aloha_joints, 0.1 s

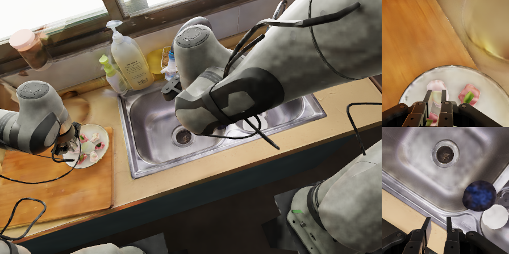R joints 22 -8 12 -152 4 144 -6, 344 -65 139, 0 0 -100, 58 -81 0, 26. L joints 4 12 9 -144 40 158 -78, 458 424 55, 5 29 -96, 79 -59 -13, 17. Camera -4 -2 807, 46 -2 -89, -28 -95 -12
[0.068, 0.217, 0.152, -2.518, 0.695, 2.751, -1.357, 0.20, 0.385, -0.137, 0.218, -2.652, 0.074, 2.513, -0.100, 0.29]

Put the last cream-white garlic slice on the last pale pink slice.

[0.068, 0.227, 0.153, -2.509, 0.693, 2.751, -1.363, 0.35, 0.385, -0.137, 0.218, -2.652, 0.074, 2.513, -0.100, 0.30]
